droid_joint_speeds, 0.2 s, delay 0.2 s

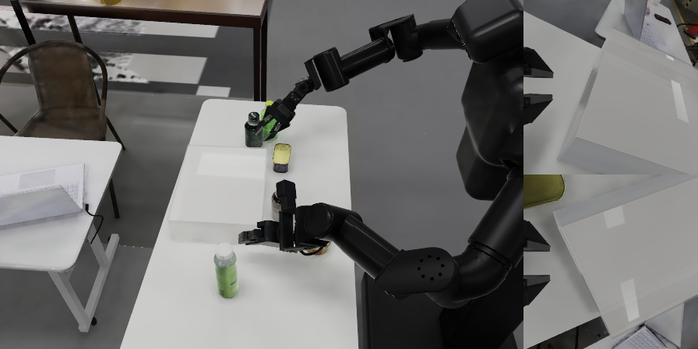R joints -41 -52 57 -95 -7 34 26, 571 -263 118, 60 26 -76, 79 -35 50, 25. L joints -47 43 -73 -96 18 40 2, 573 150 96, 73 -25 -64, -68 -37 -63, 18. Camera 461 865 1050, 7 -71 -70, -99 -10 0

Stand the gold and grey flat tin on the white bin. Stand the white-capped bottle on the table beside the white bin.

[0.72, 0.06, -0.72, -0.41, -0.44, 0.41, -0.58, 0.55, 0.52, 0.12, 0.53, -0.16, 0.39, -0.23, 0.43, 0.68]
